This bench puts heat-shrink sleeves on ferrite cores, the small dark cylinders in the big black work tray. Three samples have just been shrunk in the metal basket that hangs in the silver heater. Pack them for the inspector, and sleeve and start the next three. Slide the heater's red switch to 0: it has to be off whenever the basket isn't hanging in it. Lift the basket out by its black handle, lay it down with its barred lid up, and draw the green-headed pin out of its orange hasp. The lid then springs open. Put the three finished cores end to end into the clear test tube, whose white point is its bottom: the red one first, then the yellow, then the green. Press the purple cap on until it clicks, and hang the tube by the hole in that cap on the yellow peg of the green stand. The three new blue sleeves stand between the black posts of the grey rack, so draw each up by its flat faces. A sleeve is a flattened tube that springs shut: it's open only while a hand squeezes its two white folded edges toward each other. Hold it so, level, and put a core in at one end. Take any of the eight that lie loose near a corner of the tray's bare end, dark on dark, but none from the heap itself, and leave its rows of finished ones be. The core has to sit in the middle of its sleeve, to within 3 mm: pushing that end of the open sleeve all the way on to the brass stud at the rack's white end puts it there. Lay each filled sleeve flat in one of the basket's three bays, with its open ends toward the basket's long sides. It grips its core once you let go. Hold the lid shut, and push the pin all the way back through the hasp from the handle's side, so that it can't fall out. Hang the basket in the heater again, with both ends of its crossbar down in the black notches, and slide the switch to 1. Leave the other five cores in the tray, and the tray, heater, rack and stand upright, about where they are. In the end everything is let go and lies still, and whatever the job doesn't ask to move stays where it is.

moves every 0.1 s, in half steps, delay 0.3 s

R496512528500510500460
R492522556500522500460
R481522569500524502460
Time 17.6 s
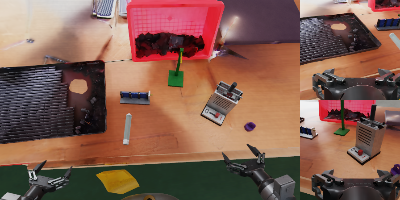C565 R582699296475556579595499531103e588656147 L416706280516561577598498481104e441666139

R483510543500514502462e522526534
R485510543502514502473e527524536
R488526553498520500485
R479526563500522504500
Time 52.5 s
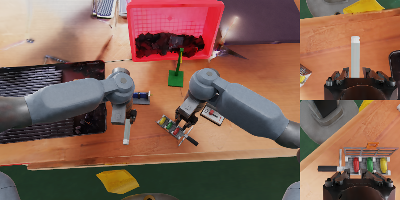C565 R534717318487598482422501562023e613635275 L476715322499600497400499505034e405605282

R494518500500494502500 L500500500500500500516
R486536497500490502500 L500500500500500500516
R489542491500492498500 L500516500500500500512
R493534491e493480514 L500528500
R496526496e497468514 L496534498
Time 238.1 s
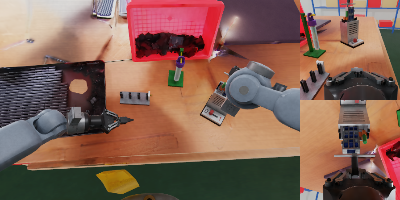C565 R585661351538570560416500554017e625578255 L486699321589541521523500403000e372618245

R500536496e489494513
R498526496
R498528496
R498530496
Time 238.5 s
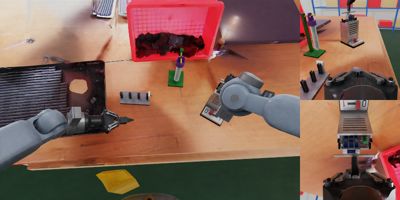C565 R585669351538570560416500554017e624579258 L486699321589541521523500403000e372618245

R498524496
R498516498
R498514498
R498514498e491494509
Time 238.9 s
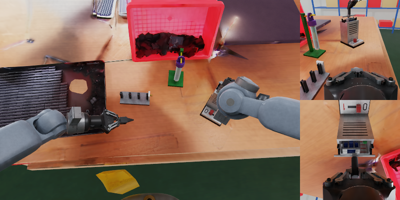C565 R585674351538570560416500554017e622580260 L486699321589541521523500403000e372618245

R496514498e489492509
R498512498
R498512498
R500510498
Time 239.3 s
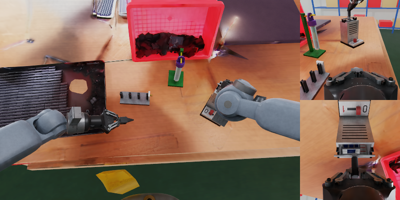C565 R585677351538570560416500554017e621580261 L486699321589541521523500403000e372618245

R500504500
hold
hold
R500502500500500500520
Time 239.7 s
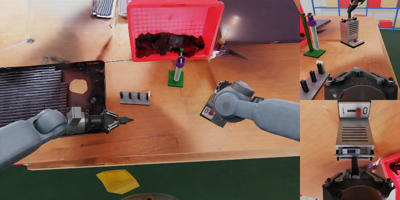C565 R584678351538570560416500554017e621579262 L486699321589541521523500403000e372618245

R500502500500500500520
R500502500500500500517
R500502498500500500505
hold
hold
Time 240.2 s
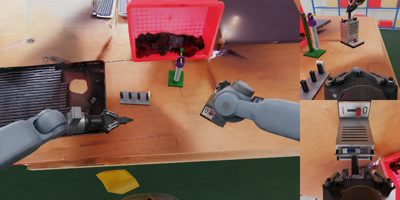C565 R584678351538570560416500554033e621579262 L486699321589541521523500403000e372618245

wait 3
R489480481
R479462464
R465490459500490502500
R465530457500480502500
R481540462498484500500
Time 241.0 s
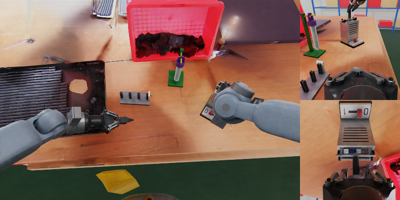C565 R583676348539570560416500554035e621579261 L486699321589541521523500403000e372618245

R484548471498484500500
R484558479500480500500
R488576469496480500500
R488574471498480500500
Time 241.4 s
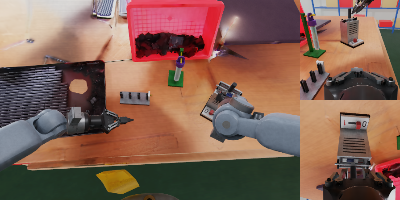C565 R578680342532570564411499545035e623580259 L486699321589541521523500403000e372618245

R488572473498480500500e516546499
R490570473498482500500e518548497
R493546481498490500500
R495536486498492500500
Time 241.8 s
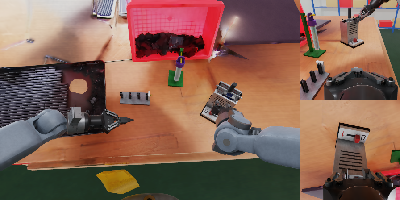C565 R574695337521570569404500529035e625586259 L486699321589541521523500403000e372618245

R493532491500490500500
R497536488498492500500
R499528492500492500500e511526493
R498520496500494500500e513526491
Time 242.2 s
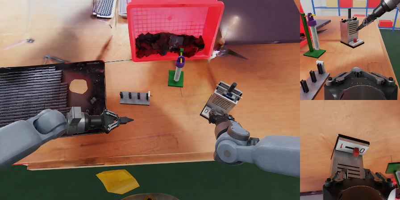C565 R573702334515570570402500522035e627591259 L486699321589541521523500403000e372618245

R500518494498496500500
R496512500
R500512498500496498500
R500514498
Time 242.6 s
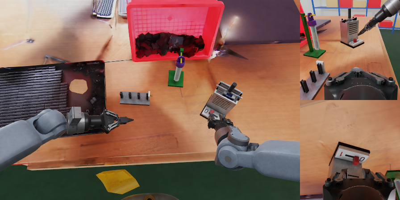C565 R572708332511571570401500516035e628595259 L486699321589541521523500403000e372618245

R500514498500496500500e507516492
R498510498e509518491
R502504498
hold
